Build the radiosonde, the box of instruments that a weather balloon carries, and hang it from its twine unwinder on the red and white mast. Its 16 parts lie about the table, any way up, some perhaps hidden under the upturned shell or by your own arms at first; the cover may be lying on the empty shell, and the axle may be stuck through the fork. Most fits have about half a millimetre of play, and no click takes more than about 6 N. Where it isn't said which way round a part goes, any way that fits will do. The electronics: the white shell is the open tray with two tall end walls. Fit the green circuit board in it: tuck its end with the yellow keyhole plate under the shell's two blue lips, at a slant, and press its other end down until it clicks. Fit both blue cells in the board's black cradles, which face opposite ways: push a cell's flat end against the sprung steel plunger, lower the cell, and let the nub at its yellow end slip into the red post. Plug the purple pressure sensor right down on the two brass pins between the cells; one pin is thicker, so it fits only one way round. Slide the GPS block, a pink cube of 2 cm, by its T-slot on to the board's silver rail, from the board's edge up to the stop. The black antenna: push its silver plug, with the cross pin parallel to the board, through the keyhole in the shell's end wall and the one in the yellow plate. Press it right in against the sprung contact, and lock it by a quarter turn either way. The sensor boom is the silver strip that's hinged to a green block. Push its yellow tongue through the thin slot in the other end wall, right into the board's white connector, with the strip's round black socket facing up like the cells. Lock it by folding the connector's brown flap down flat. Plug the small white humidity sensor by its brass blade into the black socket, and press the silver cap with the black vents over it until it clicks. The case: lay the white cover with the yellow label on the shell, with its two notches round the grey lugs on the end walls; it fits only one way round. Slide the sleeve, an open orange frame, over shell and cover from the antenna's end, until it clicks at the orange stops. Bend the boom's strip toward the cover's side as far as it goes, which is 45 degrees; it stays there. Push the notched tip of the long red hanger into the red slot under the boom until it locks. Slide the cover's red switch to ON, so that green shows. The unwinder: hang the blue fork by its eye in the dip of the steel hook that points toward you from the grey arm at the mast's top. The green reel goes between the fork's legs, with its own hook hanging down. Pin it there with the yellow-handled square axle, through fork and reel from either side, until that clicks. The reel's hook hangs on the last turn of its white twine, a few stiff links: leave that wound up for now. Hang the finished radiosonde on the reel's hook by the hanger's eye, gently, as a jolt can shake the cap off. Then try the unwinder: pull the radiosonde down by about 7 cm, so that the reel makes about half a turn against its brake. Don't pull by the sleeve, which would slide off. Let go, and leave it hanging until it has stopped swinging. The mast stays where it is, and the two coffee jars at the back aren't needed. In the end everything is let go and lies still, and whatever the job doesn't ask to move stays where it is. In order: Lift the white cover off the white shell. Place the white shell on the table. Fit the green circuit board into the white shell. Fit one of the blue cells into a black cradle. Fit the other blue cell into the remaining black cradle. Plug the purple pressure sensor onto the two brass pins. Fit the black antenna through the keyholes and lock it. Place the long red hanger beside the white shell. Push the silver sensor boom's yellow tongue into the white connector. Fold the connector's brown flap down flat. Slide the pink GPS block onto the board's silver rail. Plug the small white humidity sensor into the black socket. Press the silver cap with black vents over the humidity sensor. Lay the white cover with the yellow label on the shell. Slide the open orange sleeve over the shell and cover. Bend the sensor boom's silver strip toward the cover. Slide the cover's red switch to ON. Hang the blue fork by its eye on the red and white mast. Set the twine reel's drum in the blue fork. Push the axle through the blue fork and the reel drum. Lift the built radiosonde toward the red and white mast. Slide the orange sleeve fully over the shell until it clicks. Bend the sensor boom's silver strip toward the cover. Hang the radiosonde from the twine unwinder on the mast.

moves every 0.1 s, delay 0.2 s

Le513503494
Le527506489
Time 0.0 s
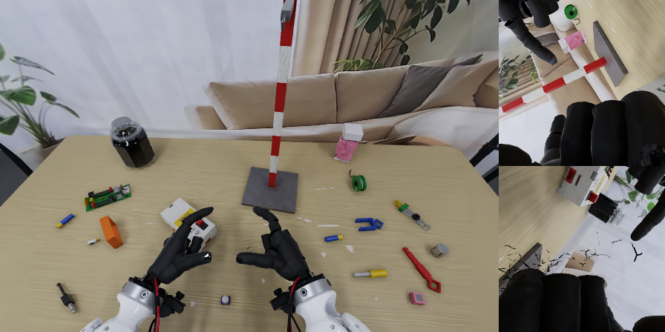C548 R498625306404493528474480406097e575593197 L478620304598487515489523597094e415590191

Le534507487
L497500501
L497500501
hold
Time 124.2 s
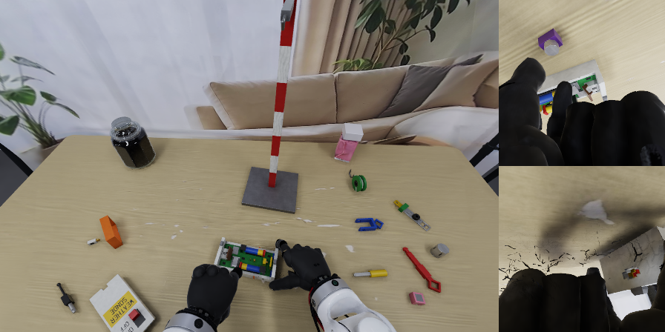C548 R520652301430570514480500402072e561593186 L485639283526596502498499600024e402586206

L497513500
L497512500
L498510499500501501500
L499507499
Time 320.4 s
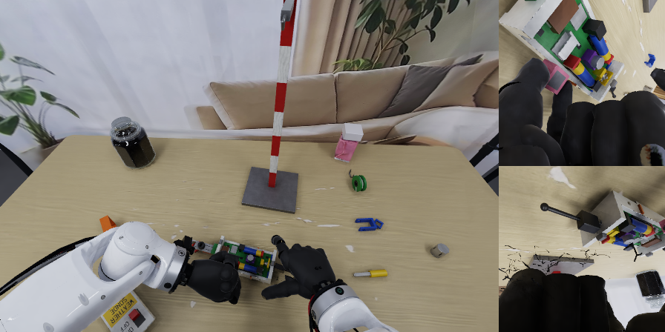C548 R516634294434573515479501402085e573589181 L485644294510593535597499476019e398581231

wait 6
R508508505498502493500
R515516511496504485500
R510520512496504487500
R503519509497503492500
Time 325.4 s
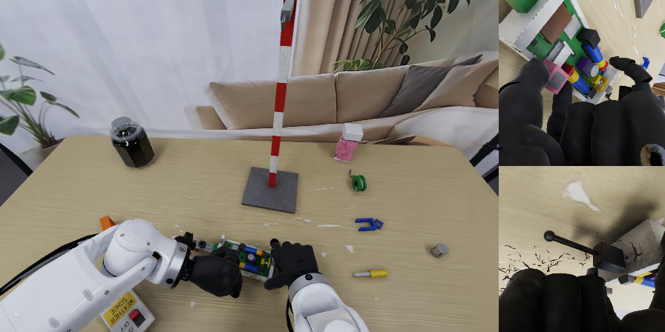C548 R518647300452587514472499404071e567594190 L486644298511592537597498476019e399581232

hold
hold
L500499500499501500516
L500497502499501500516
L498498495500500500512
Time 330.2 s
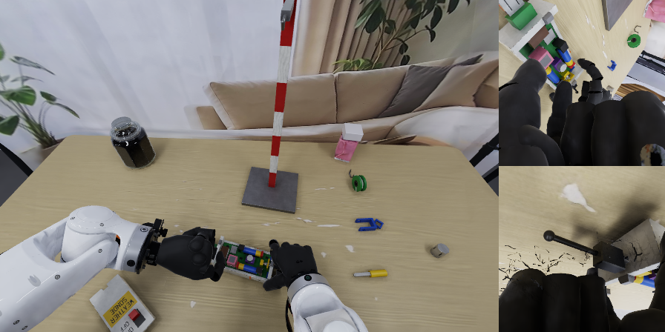C548 R517648299451586513472499404071e567594190 L477628300523592531597480487023e391575228

L466497512491484492500
L466498512491484492500
L466498512491484492500
L466499510491484493500
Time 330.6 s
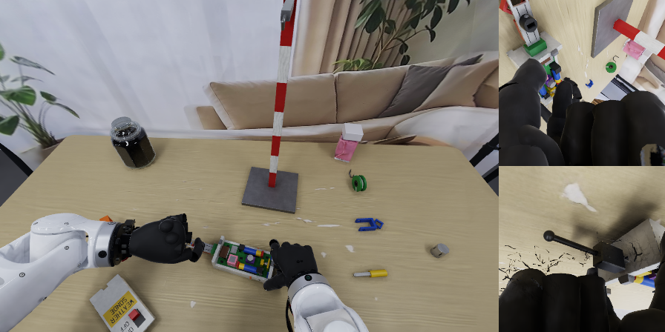C548 R517648299451586513472499404071e567594190 L462626307529593524593467515023e388574222

L466500510491484493500
L467501509491484492500
L467501508491484492500
L466502507491484492500
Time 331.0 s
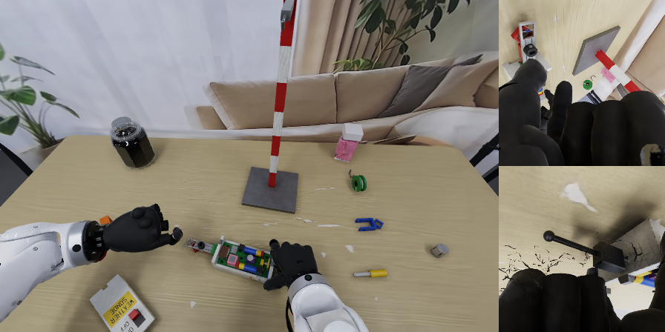C548 R517647299451586513472499404071e567594190 L450624312535592520583460540023e387573217

L466503507491484492500
L467504506491484492500
L468504505491484492500
L468505505491484491500
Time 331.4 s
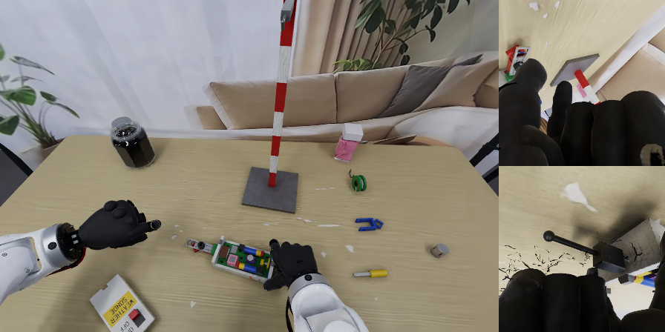C548 R517647299451586513472499404071e567594190 L436625315541590517566458562023e387573213

L468505505491484491500
L468506504491484492500
L468506503491484492500
L468507502491484491500
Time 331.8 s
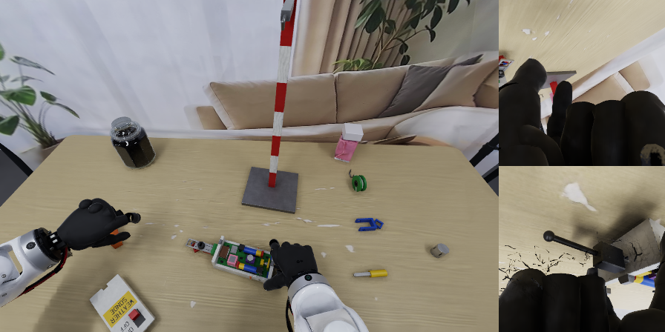C548 R517647299451586513472499404070e567594190 L424626318548586516544460580023e387574209

L468508501492484491500
L468509501492484492500
L468509501491484492500
L468509501491484491500
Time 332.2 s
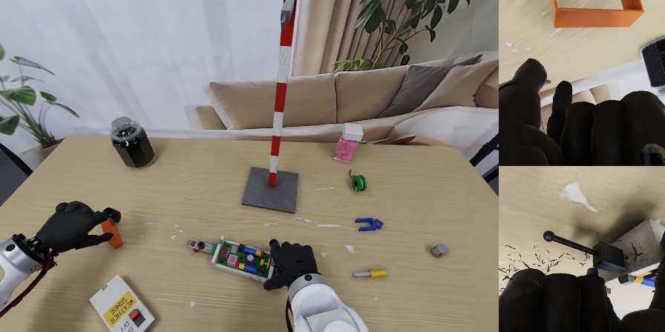C548 R517647299451586513472499404070e567594190 L411629319554582518520467592022e389576205

L468510500492484491500
L468511499492484492500
L468512499492484492500
L470511498492485492500
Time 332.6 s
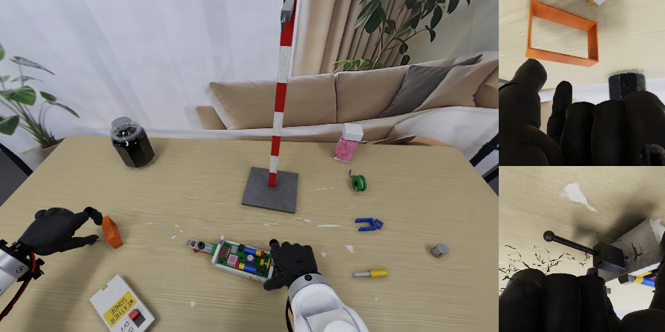C548 R517647299451586513472499404070e567594190 L400632320559578520498477597022e390577204

L475511498493487493500
L479508499495489495500
L489505499498494497500
L491503500498496497500
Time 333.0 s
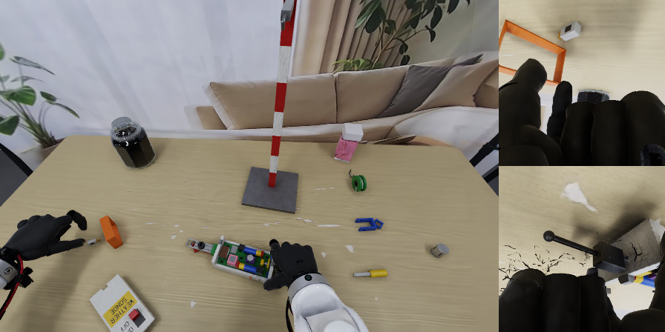C548 R517647299451586513472499404070e567594190 L387638319563574524474491596022e392579203

L490504499498495497500
L490503499498495497500
L492503499498496498500
L492503499498496498500
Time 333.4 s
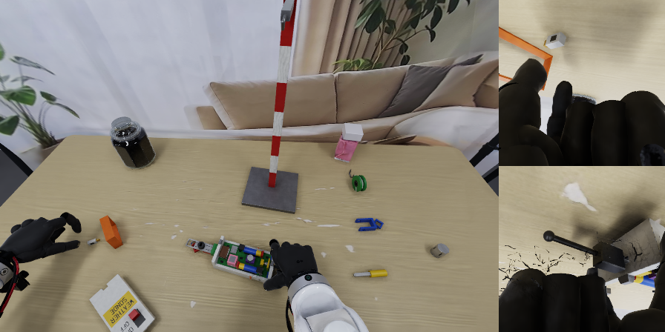C548 R517647299451586513472499404070e567594190 L383639318564572526467495594022e393579203

L493503500499496498500
L493503500499496498500
L493503500498496498500
L496501500
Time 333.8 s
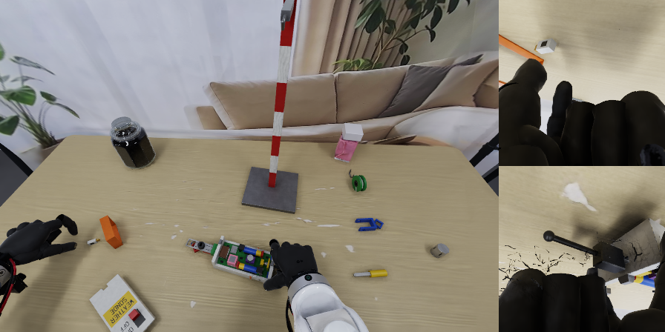C548 R517647299451586513472499404070e567594190 L380641318564572527462499593022e393580203

L499499501
hold
hold
L504505502501501499500
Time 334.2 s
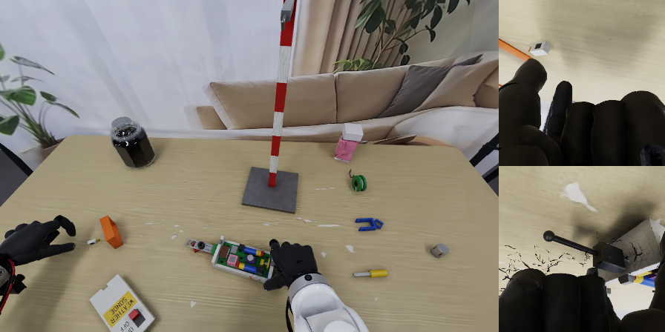C548 R517647299451586513472499404070e567594190 L379642318564571528460501591022e394580203

L508510503
L510513502501501499500
L508510502
L504506501
L504504501
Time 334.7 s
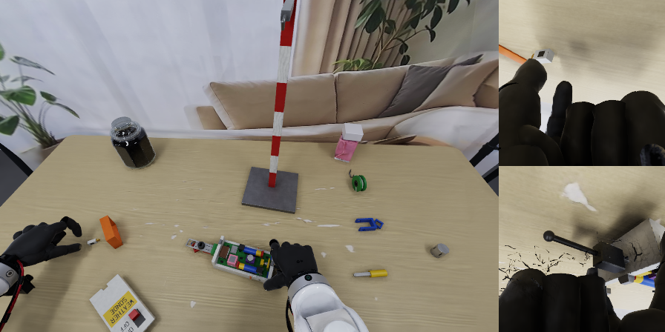C548 R517647299451586513472499404070e567594190 L381645319565570528460500592022e395581205

L505505502501501499500
L506506502
L505507501
L505506501
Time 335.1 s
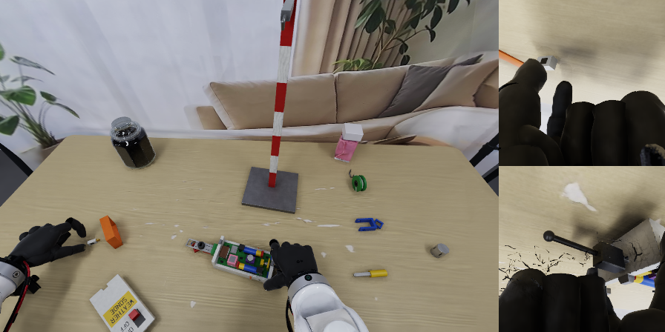C548 R517647299451586513472499404070e567594190 L383647319566570529461499592022e396582206

L504505501
L502502501
hold
hold
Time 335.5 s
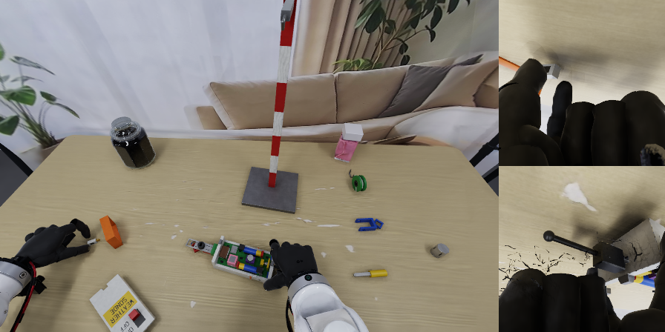C548 R517647299451586513472499404070e567594190 L384649320566569529461499592022e397583207

hold
L501501500
L502503501
L502503501
L502503501
L501502500
hold
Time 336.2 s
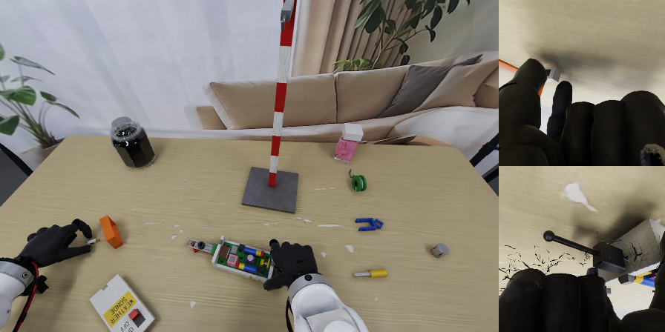C548 R517647299451586513472499404070e567594190 L385650320566569529461499592022e397584208

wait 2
L503500501501500500489
L506500503501500500489
L505500502500500500487
L502500501500500500492
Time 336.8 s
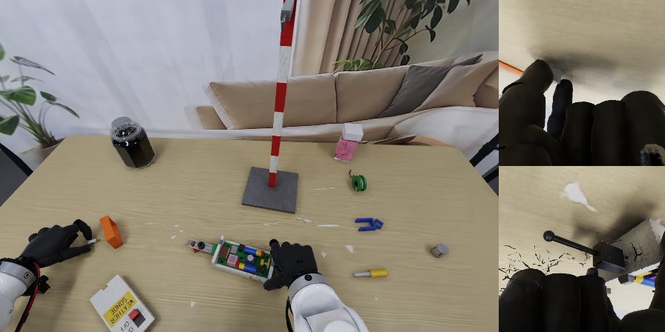C548 R517647299451586513472499404070e567594190 L385650320566569529461499592015e398584208

hold
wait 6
L500485500
L500471500
L501463500504504504498
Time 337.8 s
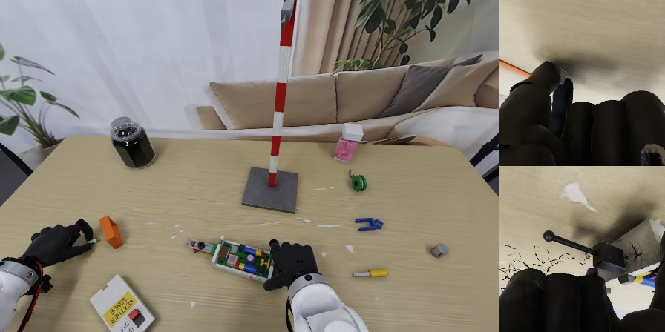C548 R517647299451586513472499404070e567594190 L387650320566569529461499592007e398584207

L503465499507509508498
L506474498508512510498
L507482498509513511498
L510487497509513511498
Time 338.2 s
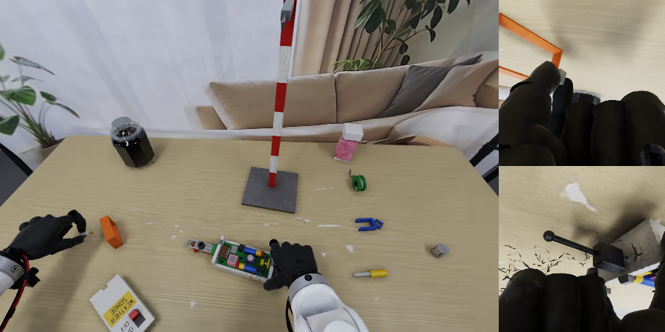C548 R517647299451586513472499404070e567594190 L388637321564572528469490595007e395581203

L512489496509513511498
L513490497509513510498
L513491497509513510498
L513491497509513511498
